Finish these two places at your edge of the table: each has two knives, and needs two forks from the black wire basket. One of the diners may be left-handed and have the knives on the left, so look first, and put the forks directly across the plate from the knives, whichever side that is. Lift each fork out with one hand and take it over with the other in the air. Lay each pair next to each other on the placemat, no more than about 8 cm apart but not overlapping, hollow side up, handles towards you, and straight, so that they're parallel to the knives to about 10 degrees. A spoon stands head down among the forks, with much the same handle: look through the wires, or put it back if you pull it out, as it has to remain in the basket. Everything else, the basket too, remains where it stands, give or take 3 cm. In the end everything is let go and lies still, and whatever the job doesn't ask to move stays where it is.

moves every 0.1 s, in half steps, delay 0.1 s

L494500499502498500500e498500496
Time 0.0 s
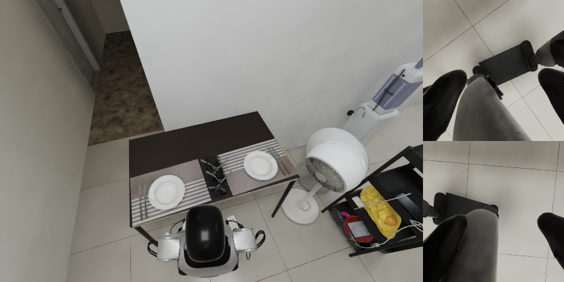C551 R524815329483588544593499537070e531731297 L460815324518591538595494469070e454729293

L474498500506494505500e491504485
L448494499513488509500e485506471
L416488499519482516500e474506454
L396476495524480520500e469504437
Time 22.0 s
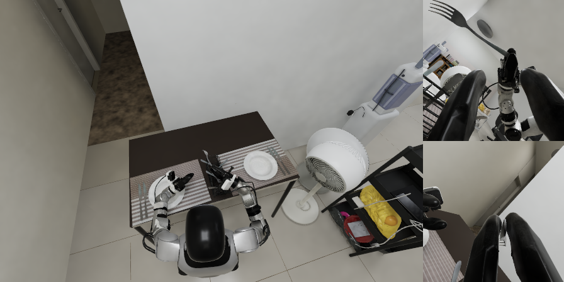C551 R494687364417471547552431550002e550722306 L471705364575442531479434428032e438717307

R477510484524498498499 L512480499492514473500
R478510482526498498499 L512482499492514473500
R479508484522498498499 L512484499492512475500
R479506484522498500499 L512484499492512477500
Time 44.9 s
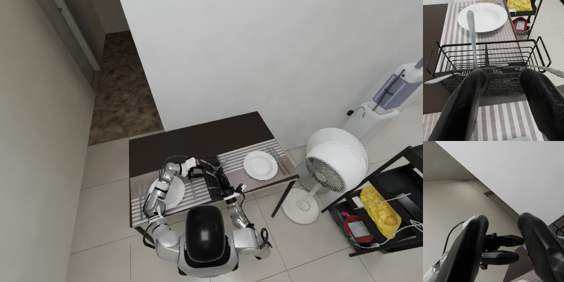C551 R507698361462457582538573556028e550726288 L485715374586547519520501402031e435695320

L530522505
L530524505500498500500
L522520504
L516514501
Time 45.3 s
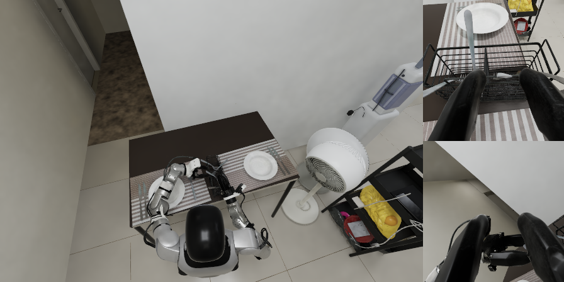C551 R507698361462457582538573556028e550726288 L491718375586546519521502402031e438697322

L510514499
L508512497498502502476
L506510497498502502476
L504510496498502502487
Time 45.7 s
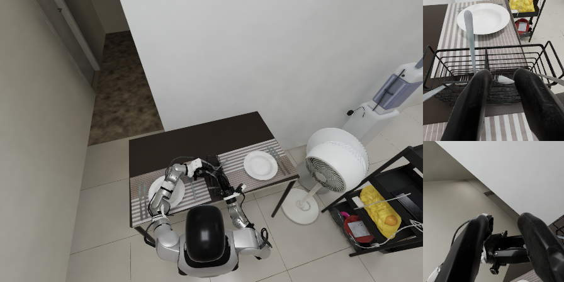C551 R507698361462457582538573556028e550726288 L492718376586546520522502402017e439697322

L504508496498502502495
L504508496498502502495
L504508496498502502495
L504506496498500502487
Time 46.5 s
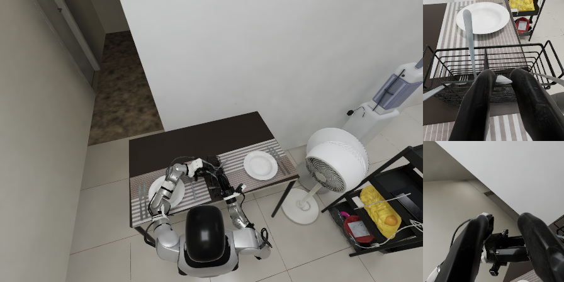C551 R507698361462457582538573556028e550726288 L492719376586547520522502402013e440697322

L492434495
L491410493
L493398493501502494490
L491396491
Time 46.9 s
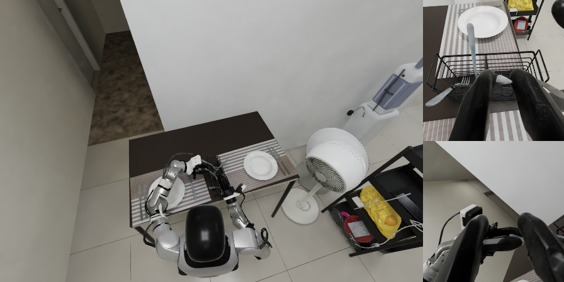C551 R507698361462457582538573556028e550726288 L491708375585549519521501402013e437691323

L491400493
L489412493
L490426495
L490450497
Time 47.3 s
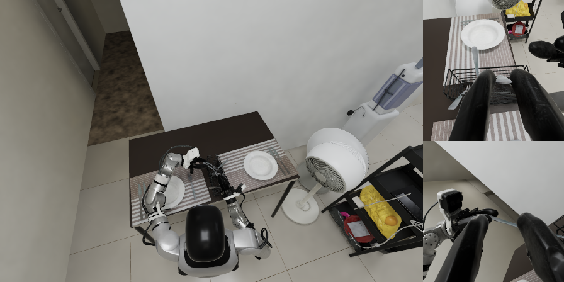C551 R507698361462457582538573556028e550726288 L490693373585549518520501402013e437683324

L494468499
L494482501
L496484502
L496486502
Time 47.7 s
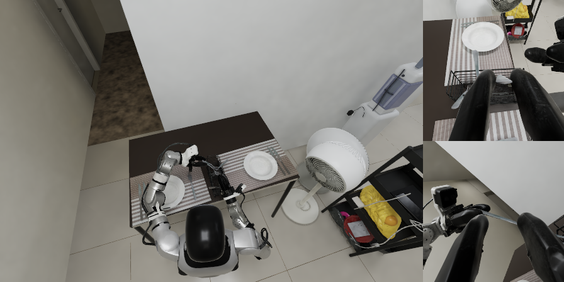C551 R507698361462457582538573556028e550726288 L489689373585549518521500402013e437680324

L498486502
L498486502
L498486502
L498490500
L498492500
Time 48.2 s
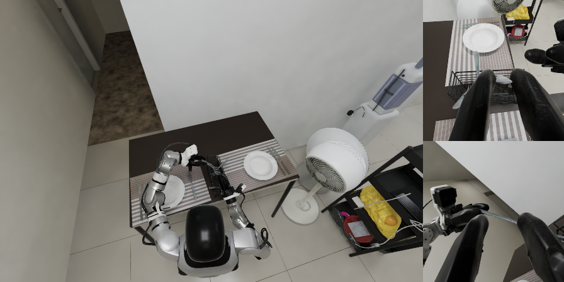C551 R507698361462457582538573556028e550726288 L489688373586548519521500402013e437680324

L500496500
hold
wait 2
L498500498506500501490
L496500496512500501490
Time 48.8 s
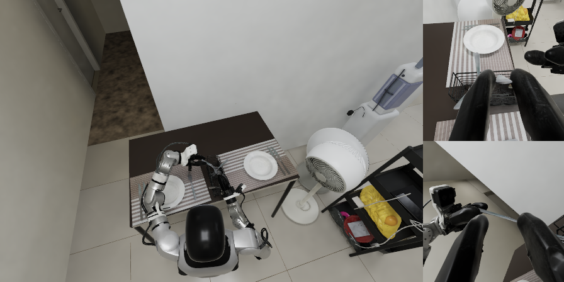C551 R507698361462457582538573556028e550726288 L489687373586547519521501402013e437680323

L497504492524500500490
L497508490534500499490
L499508486542500498490
L503502484548500498490
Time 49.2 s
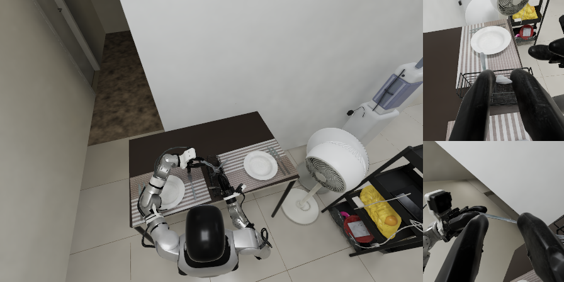C551 R507698361462457582538573556028e550726288 L487689372586544527522515404013e432684321

L505504484550500498490
L505504488552500499490
L507508489552500499490
L505508490552500501490
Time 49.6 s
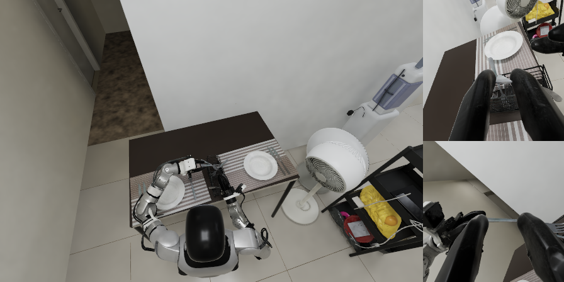C551 R507698361462457582538573556028e550726288 L488691370586533538523540411013e427692315

L507510491550498500490
L507512491550498500490
L507514491550498500490
R500500500498498500500 L509516491550498500490
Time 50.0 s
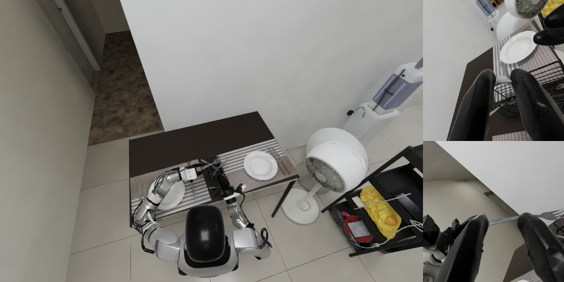C551 R507698361462457582538573556028e550726288 L488693369586521547524564427013e425698311

R496500502492498501500 L513518489550500500490
R492502503488498505500 L513520487548500500490
R494502501490500505500 L509516489532502501490
R490502503485500507500 L507518493528500500490
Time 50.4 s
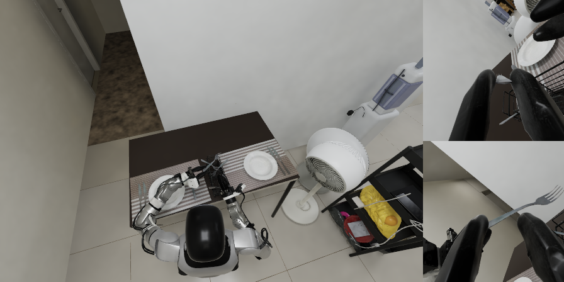C551 R506698362463460584538576553028e550726288 L490695367586506551525582448013e425704307

R486504503479500508500 L507518493528500500490
R484504503479498508500 L507520493528498500490
R484502501481498506500 L505520492528498500490
R484502501481498506500 L507520491526500500490
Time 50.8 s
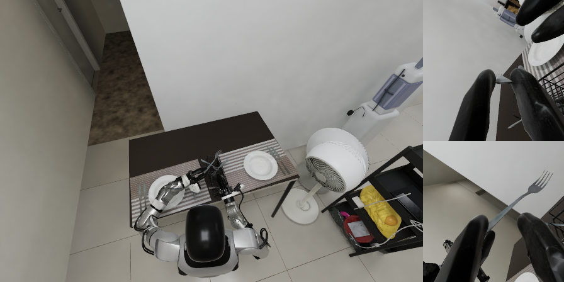C551 R505699362465467588535582545028e548727289 L491696367585498552525589462013e426706306

R484502501481498508500 L507520491526500500490
R484502501483498507500 L507518491524500500490
R484500501483498507500 L505520490522500500490
R486500501486500505500 L505518490520500502490
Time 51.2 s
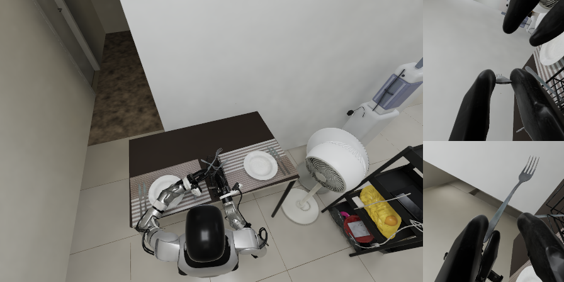C551 R503699363466477591531589534028e546728290 L491698366585488551526595480013e427709305

R490500501490498503500 L505516492512500501490
R490500501492498503500 L505514492512500499490
R490500501490498503500 L505516492514500499490
R490500503490500503500 L505516490516500499490
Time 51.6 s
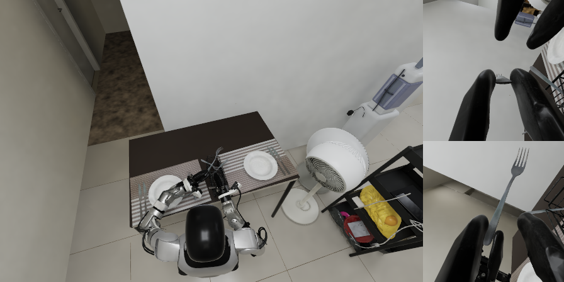C551 R502700363467482592530591529028e545729291 L492698365585483550525596489013e428710305

R490498503490500503500 L505516490518500500490
R490500503490500503500 L505516488520500500490
R492498501494498503500 L505516490512500501490
R492500501494498503500 L503516490512502501490
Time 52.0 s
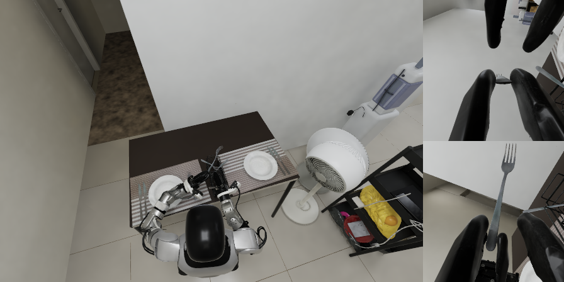C551 R501700364468487594528593522028e542729293 L492699364585477548525597503013e429711305

R490500503494498503500 L503514490514502499490
R490498505492498503500 L503516490516500499490e512516495
R492498505492498503500 L505512490516500499490e512516495
R494498503494500501500 L503508492512500499490
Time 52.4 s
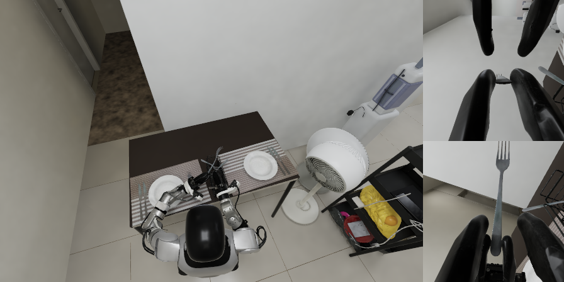C551 R500700365468490594527595519028e541729294 L492700363585473545525596510013e430712305

R496498502 L501508494510500499490
R496498500 L501508494
R496496500 L503506494
R496496500 L502506496
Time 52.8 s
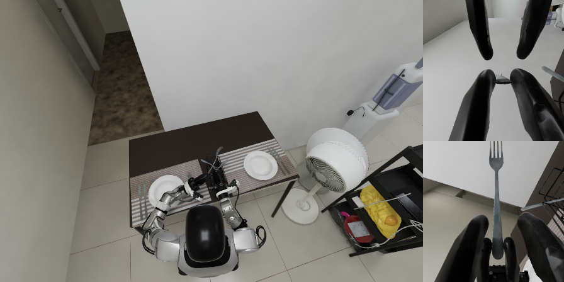C551 R500700365469493595526595516028e540729295 L492701362585470543525595518013e431713305

R496498500 L502506496
L502506496
L500504496
hold
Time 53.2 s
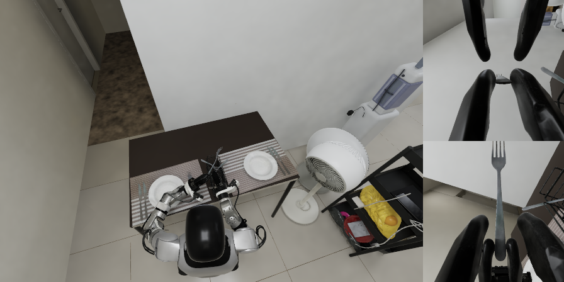C551 R500700365469493595526595516028e540729296 L492701362585469543526595517013e431714305

hold
hold
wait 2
R500500504
R499498508498500498500
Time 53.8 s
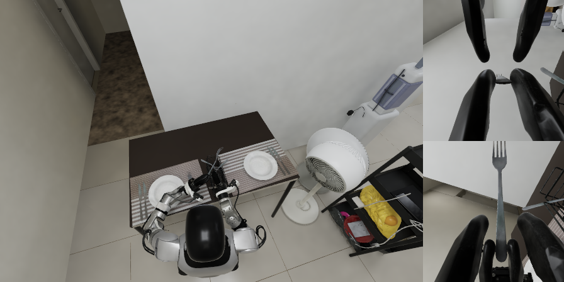C551 R499700365468492595526595516028e540729296 L492701362585469543526595517013e431714304

R499498516
R500500520496502498500
R502502522494504497500
R502502520494504495500
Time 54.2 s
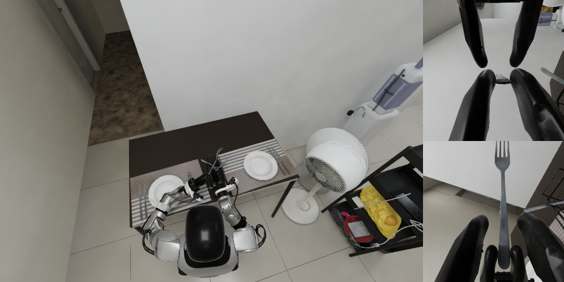C551 R499699367468493595528595516028e539729299 L492701362585469543526595517013e431714304

R502504518496504498500
R503504516496504498500
R503502516
R505500514
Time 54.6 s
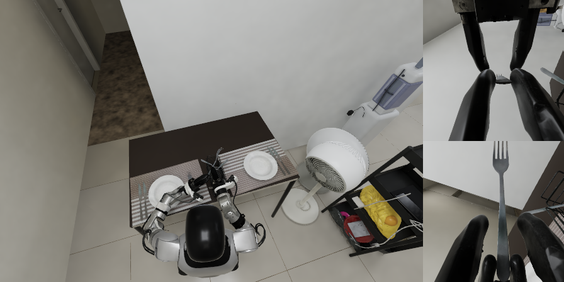C551 R498699370470495595530594514028e538728301 L492701362585469543526595517013e431714304

R505502514496502498500
R503502512
R503500512
R503500512
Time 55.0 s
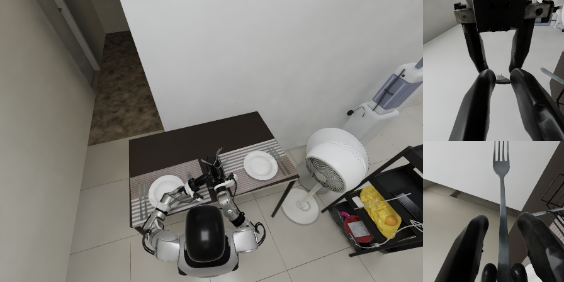C551 R498698372470496595531594513028e538728304 L492701362585469543526595517013e431714304

R503500512498502500500
R503500512
R503500510496502498500
R503500510
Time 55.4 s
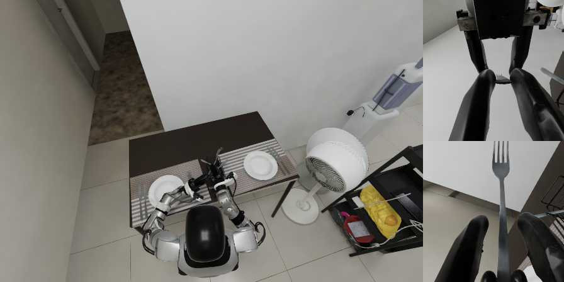C551 R498698374471497596532594513028e538727305 L492701362585469543526595517013e431714304

R503500510
R503502512
R501500512
R501500508500502500494
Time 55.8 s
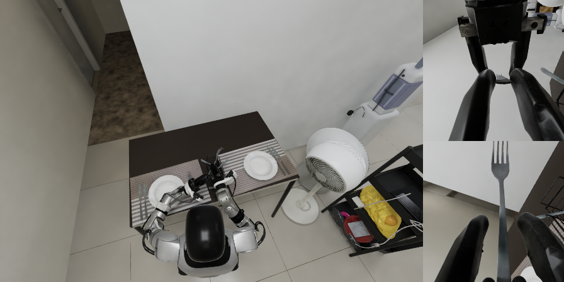C551 R498698375471499596533594512028e537727306 L492701362585469543526595517013e431714304

R502498504500502502494
R504498502
R504498502
R506498503
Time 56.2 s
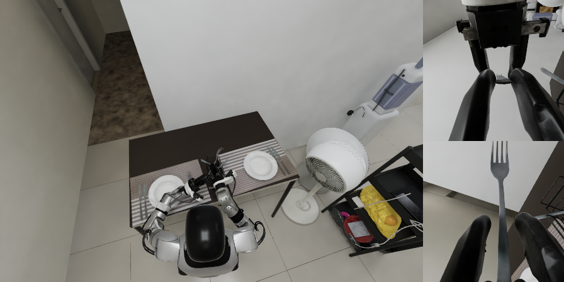C551 R497698376471499596533594511023e537727307 L492701362585469543526595517013e431714304

R504498502
R504498502500502500477
R502498502500500500477
R502500500500500500490
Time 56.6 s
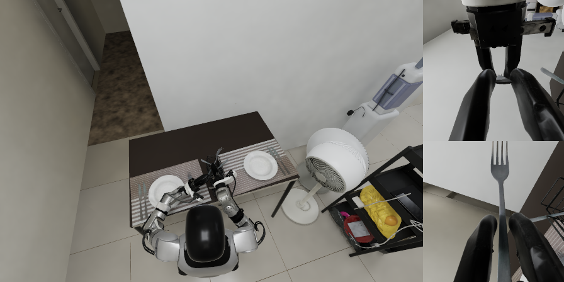C551 R498698376471498596532594511009e537727307 L492701362585469543526595517013e431714304

R500500500500500500494
R500500500500500500494
R502500500500500500494
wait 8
L500500500500500500514
L498500500500500500509
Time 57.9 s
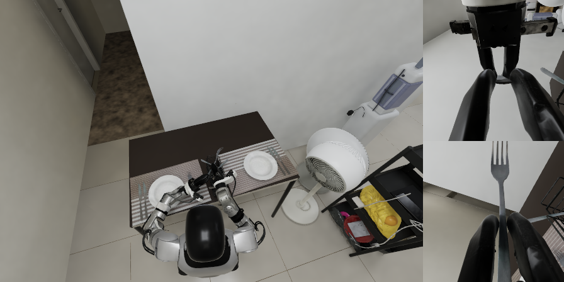C551 R498698376471499596532594511007e537727307 L492701362585469543526595517014e431714304

L492502497500500500506
R494502497 L486506495
R498502500 L479508490498500498500
R500502500500498496494 L475508488496500496500
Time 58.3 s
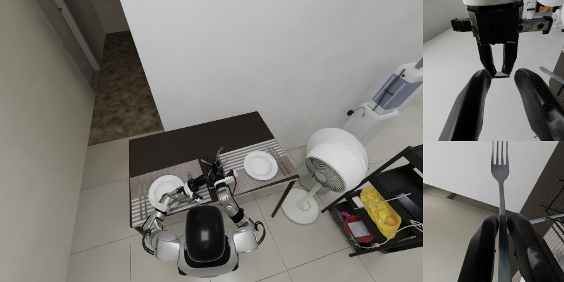C551 R499698376472498596532594511007e537727307 L491702361585469543526595517022e431714304

R502504500 L471506487496500496500
L477500490497502494500
R510504503501498494494 L483498492489504487500
R520506506501498490494 L486498497480506478500
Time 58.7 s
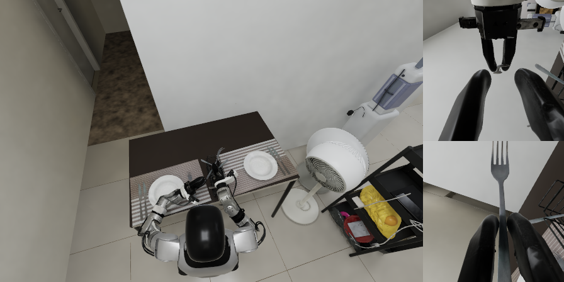C551 R499699376471499596534593511007e538726307 L487704359584468543529595513022e428714301

R527508508501496486494 L486498499472508471500
R525508508501496488494 L490500499469510467500
R527508508501496486494 L494502497467510467500
R527510510501496486494 L494502499465510467500
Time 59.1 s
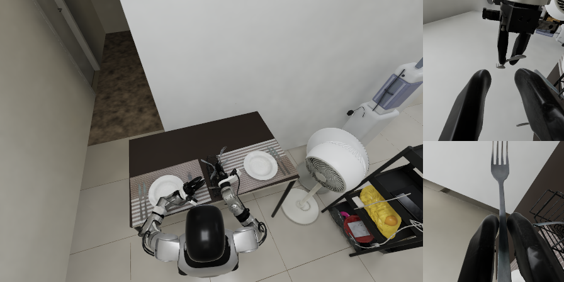C551 R503700377470500595541590513007e543725306 L485703358581462544542591500022e429714300

R529512511501496486494 L496500500465510465504
R529514513501496486494 L496498500467510465500
R529514513499498486494 L496498500467510465500
R529514513499498486494 L496498500467512465500
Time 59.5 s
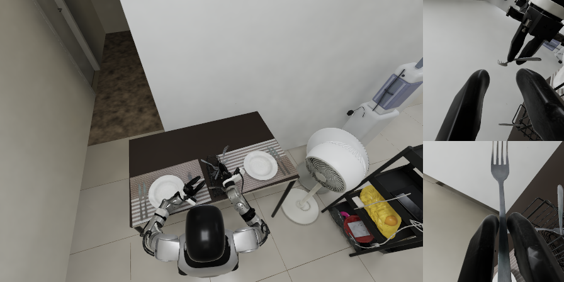C551 R507702379468502595549586515007e549723305 L484703358575455548559578480025e430716300

R529516513499498486494 L498498500467512465500
R531518513499498484494 L500498500467512465500
R531516513499498484494 L500498500467510465500
R531516513499500484494 L502496498469510463500
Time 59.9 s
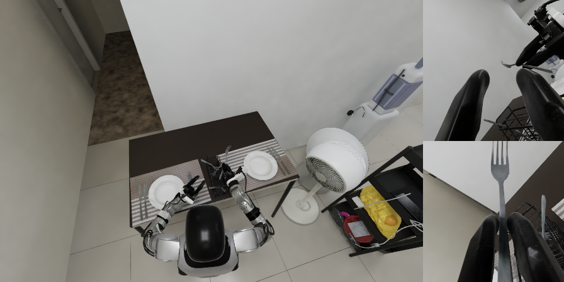C551 R512705380466505594558580517007e554720304 L483702358567449554573556461025e431718298

R531518513499500486494 L502498498469510465505
R531518513499500486494 L504496498469512465505
R531518513497498484494 L504496498469512465500
R531518515497498484494 L506496499469512463500
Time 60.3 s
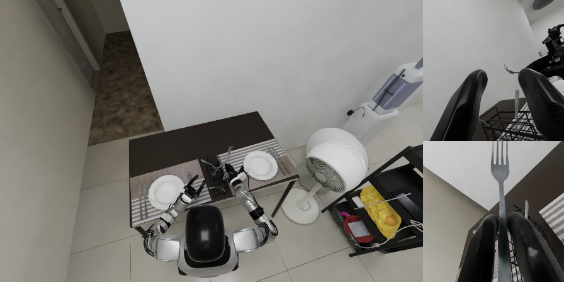C551 R516708382465509593566573517007e557717303 L483701359559446560581531449030e432719297

R531520515497500484494e506496497 L506496499469512463500
R531518515499500486494e502498496 L506496499469512465500
R533518513499500484494 L506496497469514465500
R533520513500500482494 L508498497469514465500
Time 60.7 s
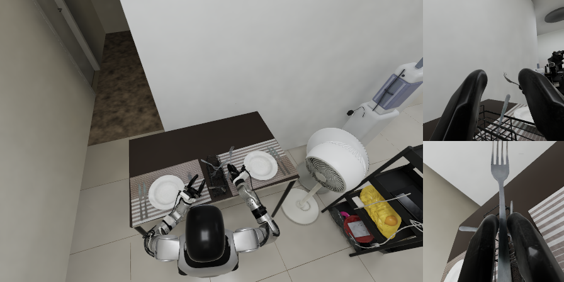C551 R520712384464514592572567518007e559716303 L483700359550446568581502442030e433721295

R533520515500500482494 L508498497471512463500
R531520515497500484494 L508496497471512463500e513514487
R529522515498500482494 L508496497471512463500
R525520512497500484494 L506494497473514465500
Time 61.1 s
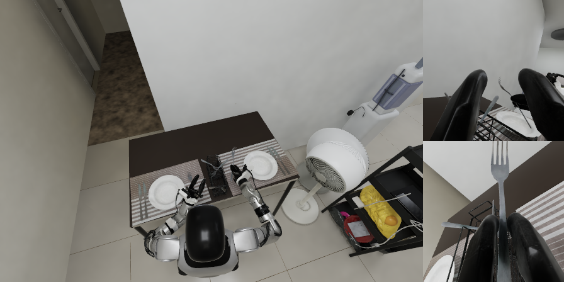C551 R524716385464519591577561518007e561714303 L483699359543448574576477439030e434722294

R525520514498500482494 L506490499473514463500
R525520514498498482494 L506492497473512463500
R527520514498498482494 L508494495471514463500
R527522514497498484494 L508496495473514463500
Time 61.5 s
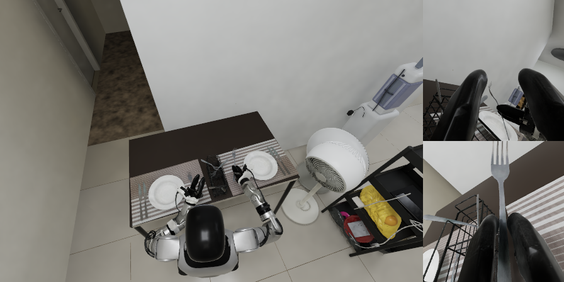C551 R526721386464525590583553518007e562713304 L483698360536452580564451441030e435723292

R525522514497500484494 L508496495473514463500
R525522514498500482494 L507496495473514463500
R523522512496498482494 L507494495473514463500
R525522512496498482494 L507494495473514463500
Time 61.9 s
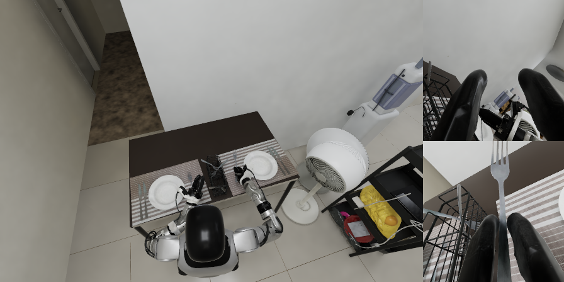C551 R529727388465532588588544519007e562711305 L483698360532460586545426449030e436724291

R523522514495498484494 L505494494475514464500
R523522514495500484494 L503494494477514466500
R523524514495500484494 L502494496484510475500
R523526512496498482494 L502494496491506485500
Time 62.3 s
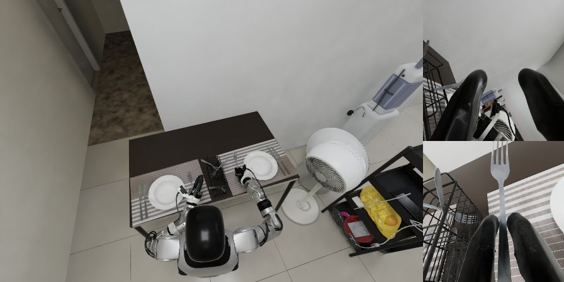C551 R531731389466537586591537520007e562710307 L483697360531467589526413459030e437724291

R523524512496498482494 L502496496495504490500
R523524512494498481494 L503494494497502492500
R523522512495498484494 L503496494497502494500
R521524512495498484494 L503494494
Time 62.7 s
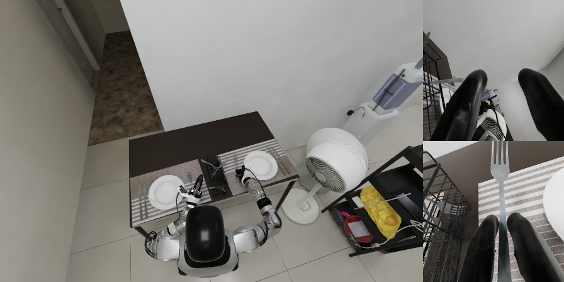C551 R533738390468545583594527522007e561709309 L483697360531470591517408464030e437724291

R521526512493498483494 L502496496
R517526512491498483494 L502496496
R517526512491498483494 L502496496
R517526512493498485494 L502496496
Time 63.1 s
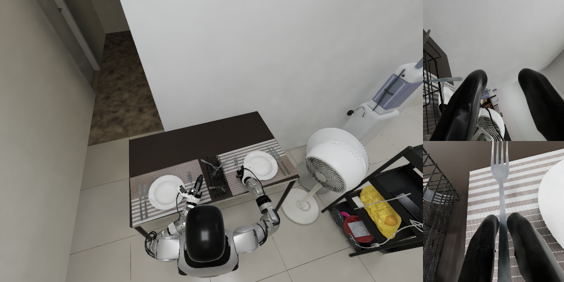C551 R535743391470552580595518524007e560709312 L483697359530471591516408465030e437724291

R517528510493498485494 L500496496
R517526510493498485494
R515522509491496485494
R515520509493496487494
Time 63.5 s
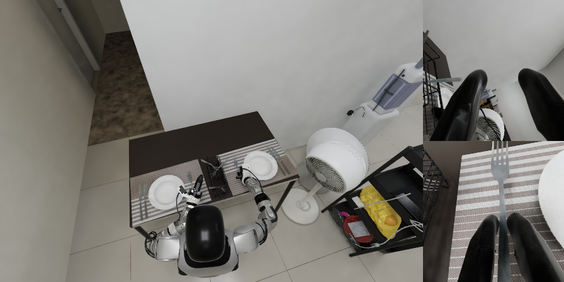C551 R536749392472559576596511527007e558708315 L483697359530470590516408464030e437725291

R515518507493498487494
R513516507495500490494
R511510509497500492494
R511508509
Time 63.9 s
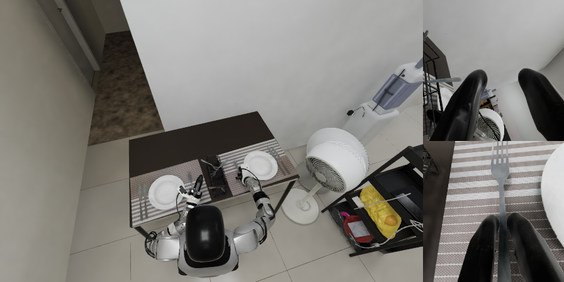C551 R537753392474564572595506529007e556708317 L483696359530470590516408464030e437725291

R511508509498500496494
R509504509
R509502511500500496494
R509500509
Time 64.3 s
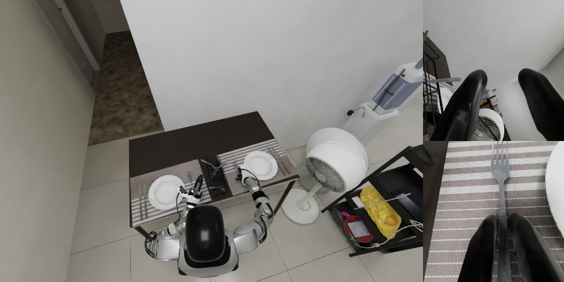C551 R537756392474567570595504531007e554708319 L483696359530470590516408464030e437725291

R509500509500502496494
R507498509500502496494
R507500511
R509500509500500496494
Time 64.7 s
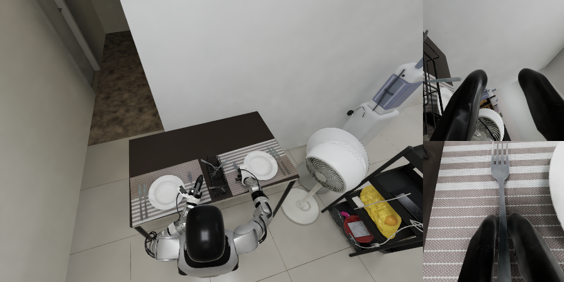C551 R537758392475568569595503532007e553709319 L483697359530470590516408464030e437725291

R509500509
R507496511
R505496510
R507500509
